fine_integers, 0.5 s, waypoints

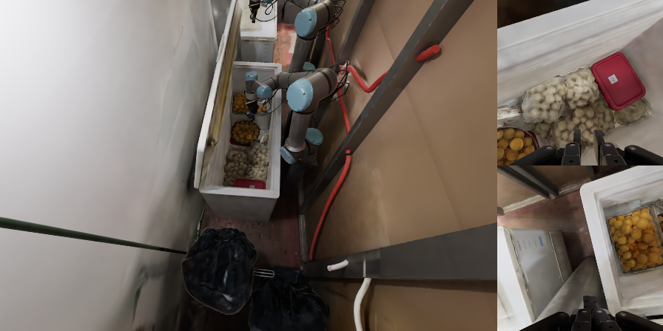R 409 -620 965, 6 -23 -97, 25 95 -21, 1. L 369 83 704, -5 25 -97, 45 87 20, 17. Camera 330 1027 1851, 3 -45 -89, -100 -7 0
40858,-62003,96545,3688,30144,-3371,52,36891,8302,70390,-6829,-29408,-3574,1729

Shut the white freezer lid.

44932,-57961,112910,2574,28496,-3157,4,31810,21716,83132,-1752,-27680,-5654,1733
